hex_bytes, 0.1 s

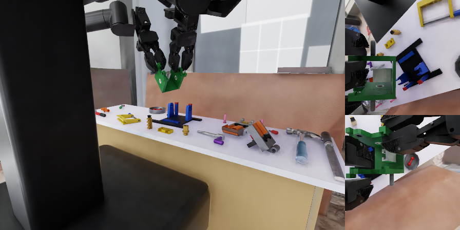R 29 -4 778, -9 84 54, 89 -18 42, 22. L -61 -8 780, 35 86 -38, 89 -17 42, 10. Camera 231, 0 25 97, 100 0 0

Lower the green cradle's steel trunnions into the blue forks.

7F78078217F8806802BBB800800800800800800FFF
